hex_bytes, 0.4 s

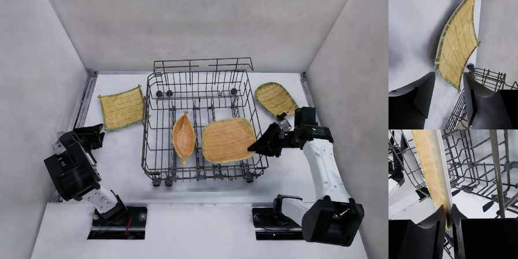R 215 758 393, -71 62 32, 56 78 -26, 7. L -405 883 542, -13 42 90, 7 -90 43, 41. Camera 952, 1 85 53, 100 -1 0

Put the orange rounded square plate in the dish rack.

7F28718417FE7F1807A478127F48177DA7FB81F8B9
